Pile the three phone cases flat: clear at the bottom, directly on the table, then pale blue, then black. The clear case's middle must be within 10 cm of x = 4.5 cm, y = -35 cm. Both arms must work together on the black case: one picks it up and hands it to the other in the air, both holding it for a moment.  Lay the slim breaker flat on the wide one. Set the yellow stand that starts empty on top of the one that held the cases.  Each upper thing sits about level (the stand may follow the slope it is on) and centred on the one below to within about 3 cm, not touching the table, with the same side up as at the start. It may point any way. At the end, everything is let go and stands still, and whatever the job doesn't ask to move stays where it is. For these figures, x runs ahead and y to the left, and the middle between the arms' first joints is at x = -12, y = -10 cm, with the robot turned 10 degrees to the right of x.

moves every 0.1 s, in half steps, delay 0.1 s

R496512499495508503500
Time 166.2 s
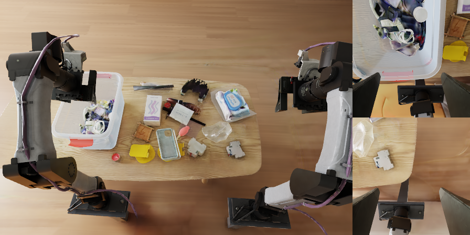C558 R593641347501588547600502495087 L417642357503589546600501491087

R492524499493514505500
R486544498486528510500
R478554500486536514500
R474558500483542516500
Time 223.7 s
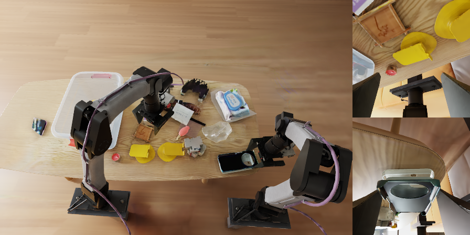C558 R579710328484599496514498401077 L469687354499600496574498433087

L483498479504558499500
L483500481502558498500
L485502479502558498500
L487502482502558498500
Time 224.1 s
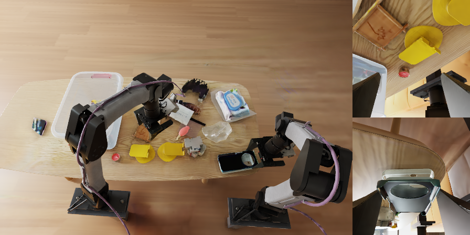C558 R579710328484599496514498401077 L467689350498600497552498414087

L487502480502558498500
L487504482502558498500
L486504484502558498500
L486506484502558498500
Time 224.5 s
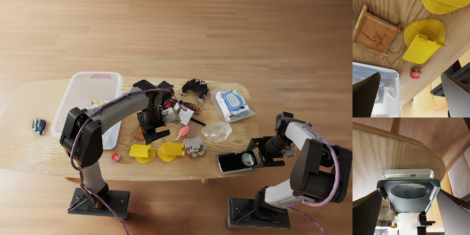C558 R579710328484599496514498401077 L466691347498600497525497403087

L488506484502558498500
L488506484502556498500
L490506486503554496500
L487518482502538498500
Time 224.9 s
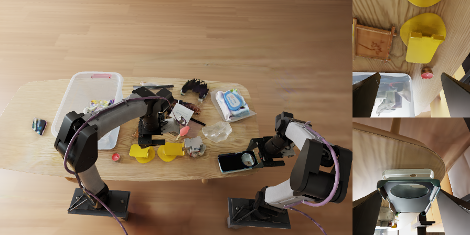C558 R579710328484599496514498401077 L465693344498600497497497400087

L486526475502522498500
L484530473502512500500
L485522477
L489516482
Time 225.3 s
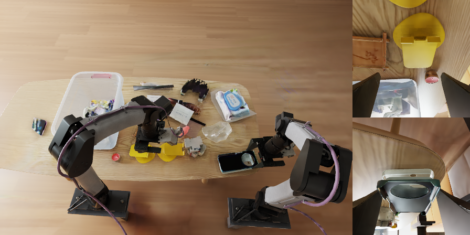C558 R579710328484599496514498401077 L463699341497600498488498401087

L490514486
L492512487
L492510489
L494510489
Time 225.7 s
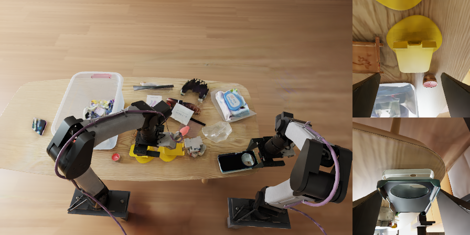C558 R579710328484599496514498401077 L462702340497600498487498401087

L494510489
L492508489
L493504491
L495498493
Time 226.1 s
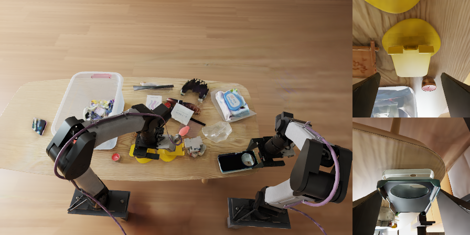C558 R579710328484599496514498401077 L461704338497600498486498401087

L497496495
L497494495
L497494495
L497494495
L496496497
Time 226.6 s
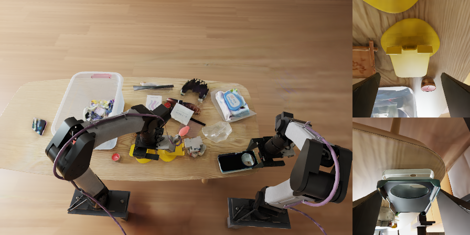C558 R579710328484599496514498401077 L461704338498600499486499401087

hold
hold
hold
hold
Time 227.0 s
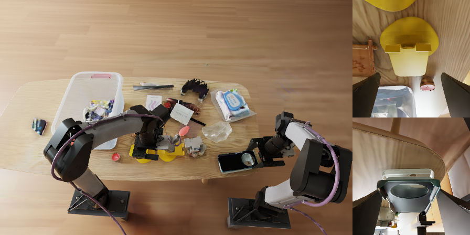C558 R579710328484599496514498401077 L461704338498600499487499401087

hold
R500500500500500502514 L504510501500498500486
R500500500500500500511 L506520501500498500486
R499500504500500500509 L508526499498498500491
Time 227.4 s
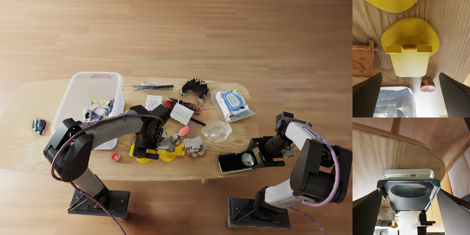C558 R580710328484599496513498401086 L462705339499600501487500401074

R500500510 L507532495
R500474514 L503538492495498503500
R501448518502498500500 L500542490493498505500
R508424526506498499500 L497544491493500505500
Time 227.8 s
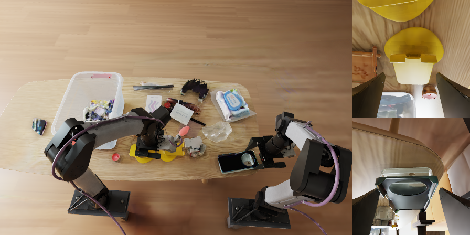C558 R579708327483598493513495401087 L463708339501600502489502401074

R515410531511498498500 L497542493493500505500
R522412524511498498500 L497532491493500505500
R529424521511498498500 L497522491493500505500
R528438517509496497500 L499516494493500505500
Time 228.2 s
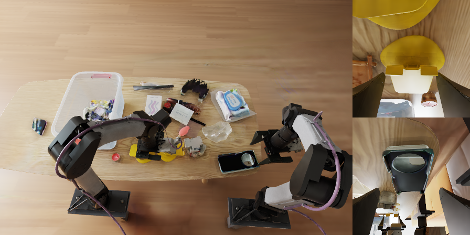C558 R582695328482598494512496401087 L463712339500600501489502401074

R524448514507496497500 L499516494493502505500
R520458513507494497500 L499514494495502503500
R520464513507496497500 L499512494495502503500
R518468511507494497500 L501510496
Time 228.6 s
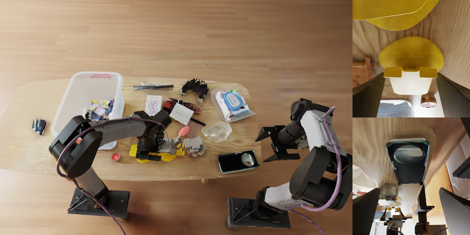C558 R584689329482598495512497401087 L463713338499600500489500401074

R517472509505496497500 L501508496
R515474509505496497500
R515474509505496497500
R517474509505496497500
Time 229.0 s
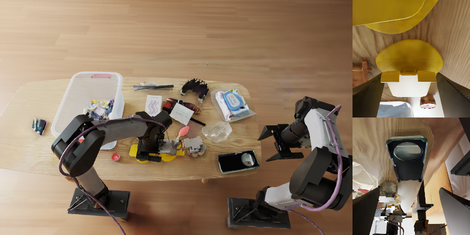C558 R585686328482598495512497401087 L462714338498600499489499401074

R516476511505496497500
R513482510505496497500 L502500500500500500472
R511488510505496497500 L500500500500500500472
R509490510503496496500 L502500500500500500484
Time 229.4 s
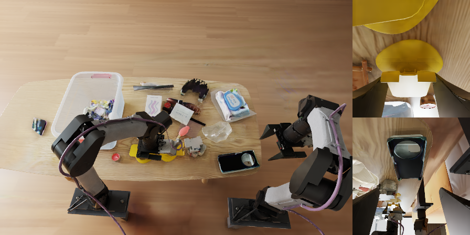C558 R586684328482598495512497401087 L462714338498600499489499401058

R509490510503496496500 L500500500500500500488
R509490510503496496500 L500500500500500500488
R507494509 L500500500500500500488
R503498505
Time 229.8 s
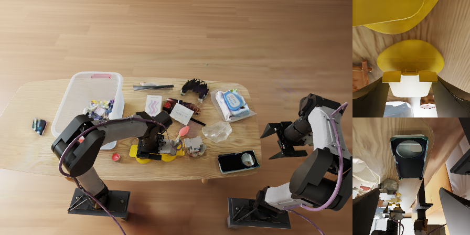C558 R587683329483598497513499401087 L462714338498600499489499401058

hold
hold
hold
hold
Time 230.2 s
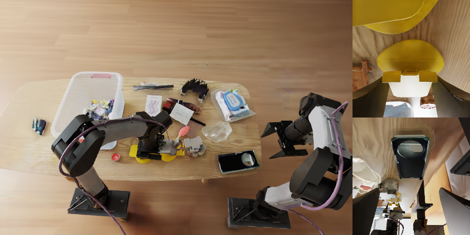C558 R587683330483598497514499401087 L462714338498600499489499401058

hold
hold
L503474505
L507448509503500496490
L516420513505500495490
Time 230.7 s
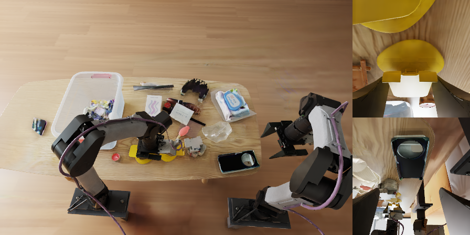C558 R587683330483598497514499401087 L461712337496600497489496401058

L527402519508500491490
L556414519509500495490
L580434519510498500490
L571460514508496503490
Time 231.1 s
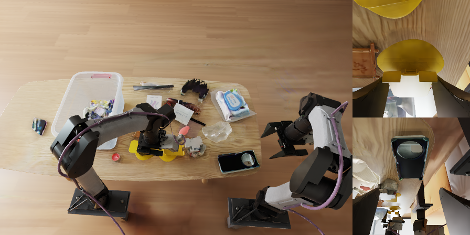C558 R587683330483598496514499401087 L469700338496600498486497401058

L565482511504494511490
L569488513504492515490
L582490518506494513490
L576496517506494513490
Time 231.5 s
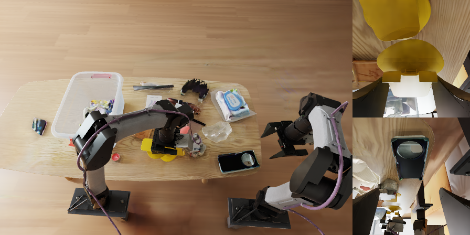C558 R587683330483598496514499401087 L481700338489599495486494401058

L564498515506492511490
L552498515509492510490
L532494513507494507490
L522500514508494503490
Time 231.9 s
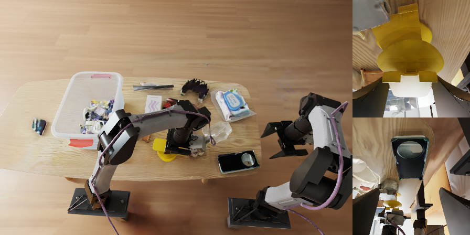C558 R587683330483598496514499401087 L490701338482598495487492401058

L518504515508496501490
L518508513508496501490
L516504513508498501490
L512504514506498499490
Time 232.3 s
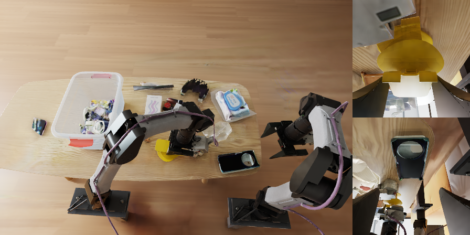C558 R587683330483598496514499401087 L492704338480598494488492401058

L512504516507498497490
L510506516507498497490
L506510513506498499490
L502510511
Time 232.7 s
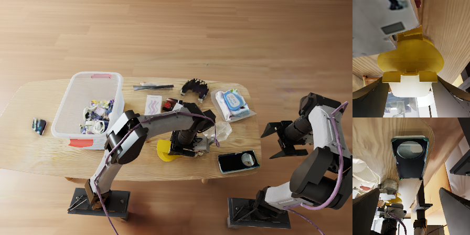C558 R587683330483598496514499401087 L493705339482598496488493401058

L499508508
L495506505
L493504505
L493504505
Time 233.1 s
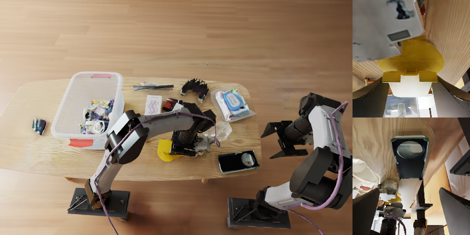C558 R587683330483598496514499401087 L494706339483598496488494401058

L493504505
L493504505
L493502503
L496500501
hold
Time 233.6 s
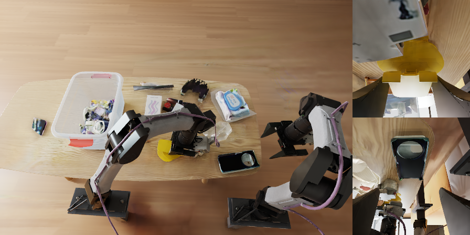C558 R587683330483598496514499401087 L493706340481598497489495401058

hold
hold
L500500500500500500530
L500500500500500500530
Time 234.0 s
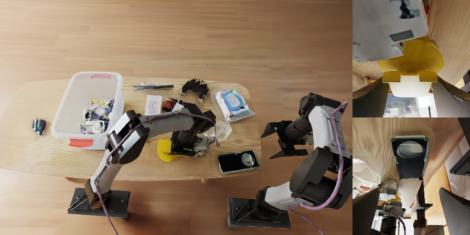C558 R587683330483598496514499401087 L493706340481598498489495401065

L500500500500500500522
hold
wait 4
L508476503
L513452504500500498500
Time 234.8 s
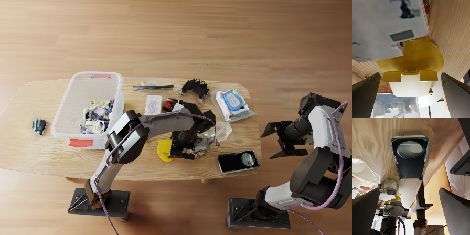C558 R587683330483598496514499401087 L493706340480598497489495401087

L525430508503500494500
L533416509506500491500
L536410504509500485500
L538408500511500482500
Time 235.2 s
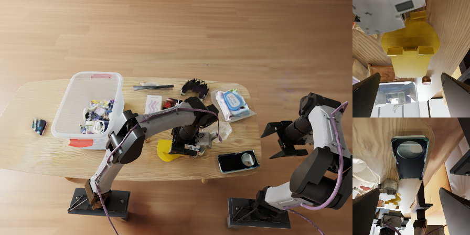C558 R587683330483598496514499401087 L495694340481598498489496401087

L535416498512500478500
L531420497512500474500
L519438497509500479500
L515444496509500481500
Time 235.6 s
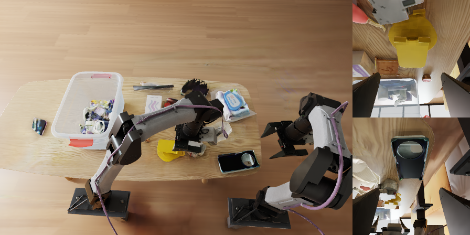C558 R587683330483598496514499401087 L498688340486599501489500401087

L512450498507500485500
L511456498506502487500
L511458498506502487500
L511462498506502487500
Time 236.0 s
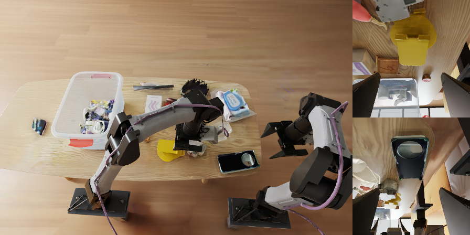C558 R587683330483598496514499401087 L499686340488599502489501401087

L508464499504502488500
L506474501503500492500
L502490500
hold
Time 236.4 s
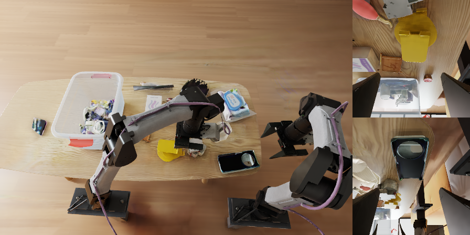C558 R587683330483598496514499401087 L500681340493600505489504401087

L498504498
L498504498
L498504500
L498504500
L498504498
L498504500
L498504500
L498504500
L498504500
L498504500
L498504500
L498504500
L498504500
L498504500
L498504500
L498504500
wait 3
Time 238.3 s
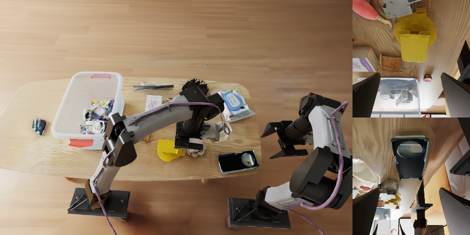C558 R587683330483598496514499401087 L500681340493600505489504401087

hold
hold
hold
hold
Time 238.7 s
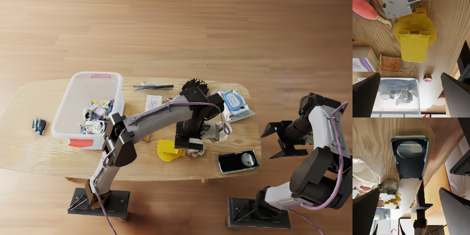C558 R587683330483598496514499401087 L500681340493600505489504401087

hold
hold
hold
hold
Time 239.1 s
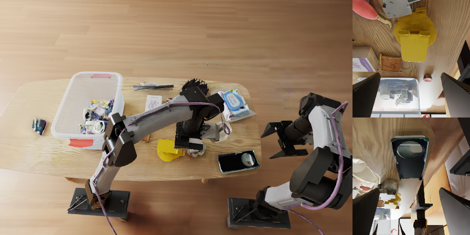C558 R587683330483598496514499401087 L500681340493600505489504401087

done
